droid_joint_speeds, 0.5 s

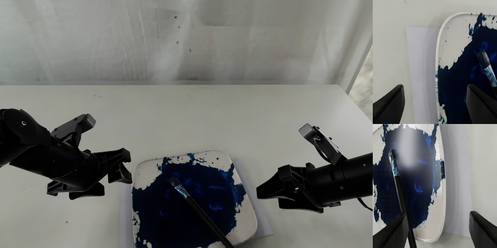R joints -16 95 -33 68 49 -64, 265 -184 74, 23 67 -71, 10 -74 -66, 60. L joints -22 95 -42 -49 22 7, 298 125 77, 32 -37 -87, 12 -90 43, 59. Camera 1 -30 481, 76 2 -65, 0 -100 -2

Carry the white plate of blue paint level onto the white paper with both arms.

[0.00, 0.00, 0.00, 0.00, 0.00, -0.01, 0.40, 0.00, 0.00, 0.00, 0.00, 0.01, 0.00, 0.40]
